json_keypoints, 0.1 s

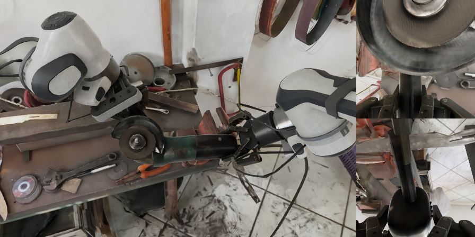R 363 -143 235, 18 69 -70, -98 13 -13, 70. L 503 74 258, -4 -32 -95, -18 93 -31, 33. Camera -5 65 926, 58 -13 -81, -21 -98 0
{"right": {"points": [340.9, -225.8, 319.2, 407.0, -149.0, 240.8, 318.6, -137.2, 229.3]}, "left": {"points": [507.9, 112.1, 371.6, 498.3, 98.8, 249.8, 507.8, 49.1, 266.1]}}

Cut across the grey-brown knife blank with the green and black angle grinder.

{"right": {"points": [373.7, -263.1, 328.0, 416.2, -171.5, 258.3, 366.0, -169.7, 248.8]}, "left": {"points": [490.4, 91.8, 407.3, 506.7, 67.0, 290.5, 511.5, 48.2, 297.0]}}
